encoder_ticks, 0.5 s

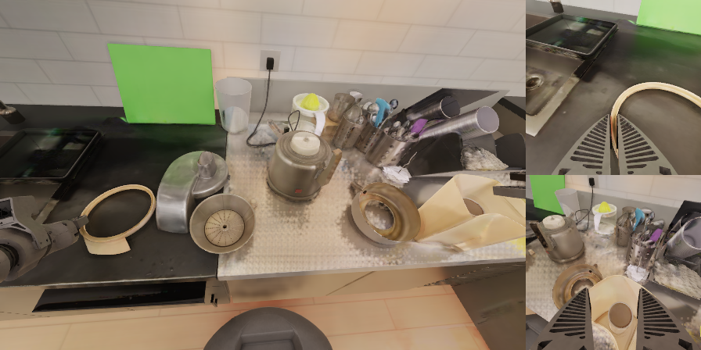R joints -90 -60 58 -108 33 -53 57, 448 -510 259, 64 29 -71, 42 -91 0, 82. L joints 63 27 -27 -105 -38 59 8, 520 548 28, 66 21 -72, 33 -94 3, 10. Camera 230 94 563, 64 -11 -76, -8 -99 7
1020,1364,2713,814,2424,1451,2701,82,2761,2358,1743,852,1612,2717,2139,10

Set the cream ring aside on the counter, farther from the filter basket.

1020,1364,2713,814,2424,1451,2701,84,2737,2362,1711,801,1582,2798,2166,0
